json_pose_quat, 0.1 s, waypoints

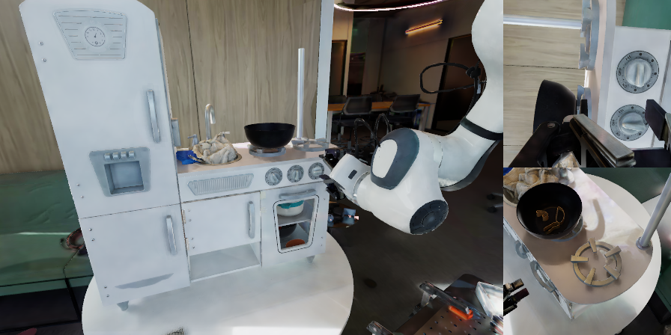R 493 28 225, 96 -27 -5, -7 -5 -100, 60. Camera -5 536 453, 83 -45 -31, -48 -87 -3
{"arm": {"position": [0.493, 0.028, 0.225], "rotation": [0.398, -0.457, 0.562, -0.563], "gripper": 0.060}}

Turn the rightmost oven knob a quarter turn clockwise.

{"arm": {"position": [0.488, 0.026, 0.228], "rotation": [0.390, -0.460, 0.564, -0.565]}}
